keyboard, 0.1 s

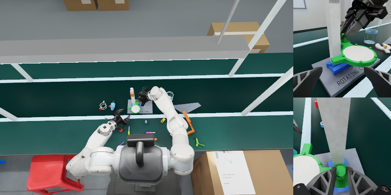R -90 1280 710, -69 71 14, 19 -1 98, 16. L -183 1293 605, 60 29 75, 78 0 -63, 70. Camera 1395, -1 86 50, 100 1 0

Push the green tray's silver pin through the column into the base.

R> f1 x16
